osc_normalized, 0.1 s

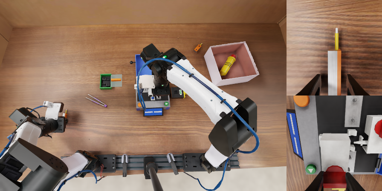R 300 -39 131, 2 2 -100, 100 1 2, 25. L 188 411 16, 33 -3 -94, -6 -100 1, 30. Camera 63 31 787, 31 -1 -95, -1 -100 0

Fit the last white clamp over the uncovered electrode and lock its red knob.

[0.000, 0.000, 0.000, 0.000, 0.000, 0.000, 0.72, 0.000, 0.000, 0.000, 0.000, 0.000, 0.000, 0.36]
